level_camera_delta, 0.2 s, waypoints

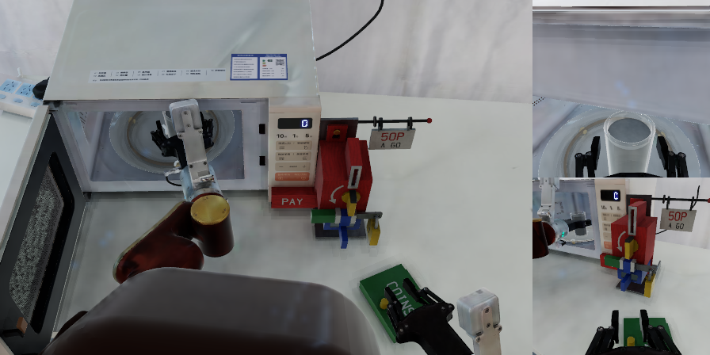R 199 823 452, -43 16 89, 90 0 43, 25. L -158 823 801, -29 12 95, 96 0 29, 70. Camera 939, 0 78 63, 100 0 0

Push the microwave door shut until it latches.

R500500500500500500501 L499503499499500500501
